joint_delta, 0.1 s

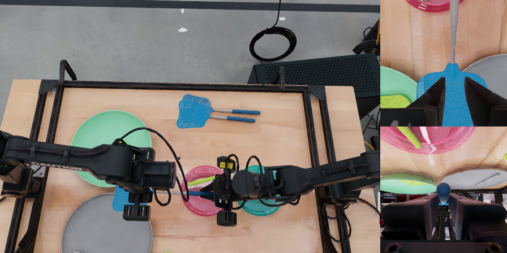R joints 5 85 36 10 4 5, -23 -70 119, 1 80 -60, -100 2 1, 12. L joints -3 106 93 -69 -1 -2, -21 85 156, 0 -13 -99, -100 2 0, 18. Camera -189 -28 1021, 37 0 -93, 2 -100 1

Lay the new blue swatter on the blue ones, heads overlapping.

R507451456501509502488 L494339297596497495492
